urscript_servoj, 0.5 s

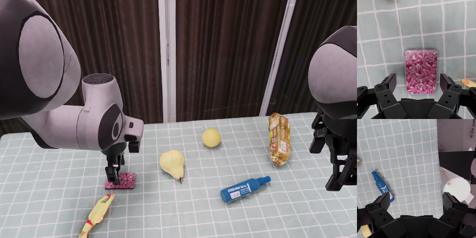R joints 0 -41 0 -155 1 113 46, 324 -248 294, -1 2 -100, -100 3 1, 85. L joints -2 21 -2 -133 1 153 40, 520 207 40, 0 -1 -100, -100 0 0, 70. Camera -32 27 718, 76 0 -65, 0 -100 0
servoj([-0.0014, -0.7218, -0.0079, -2.7003, 0.0189, 1.9696, 0.8022]) # right
rq_move(0) # right
servoj([-0.0429, 0.3607, -0.0372, -2.3145, 0.0165, 2.6740, 0.6992]) # left
rq_move(45) # left

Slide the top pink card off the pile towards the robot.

servoj([-0.0445, 0.3709, -0.0354, -2.3092, 0.0254, 2.6799, 0.6886]) # left
